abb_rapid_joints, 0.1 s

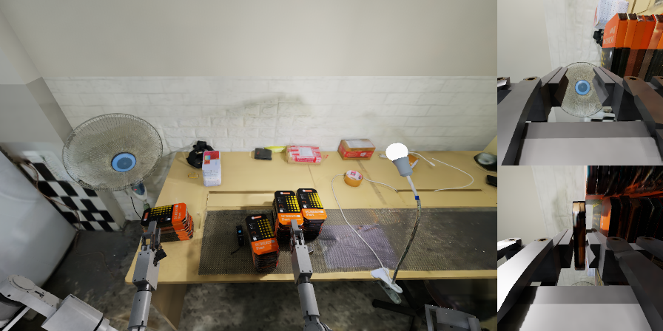R joints 110 -95 -144 -47 95 -66 38, 591 -178 185, 100 0 -3, -3 4 -100, 15. L joints 65 75 16 -72 47 112 -52, 559 350 213, 99 17 1, 2 -5 -100, 34. Torso joints 147. Base. Camera 103 0 920, 76 0 -65, 0 -100 0
T_ROB_R: MoveAbsJ [110.2,-95.3,-144.2,-47.0,94.8,-66.2,38.3], vmax, fine, tool0;
T_ROB_R: g_MoveTo 15.2;
T_ROB_L: MoveAbsJ [65.3,74.6,15.6,-72.0,46.6,111.5,-52.2], vmax, fine, tool0;
T_ROB_L: g_MoveTo 33.6;
Set_torso [147.0];
Set_base [0.0,0.0,0.0];

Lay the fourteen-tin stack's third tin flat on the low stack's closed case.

T_ROB_R: MoveAbsJ [110.8,-96.0,-145.0,-43.9,94.5,-66.5,40.7], vmax, fine, tool0;
T_ROB_R: g_MoveTo 0.0;
T_ROB_L: g_MoveTo 34.5;
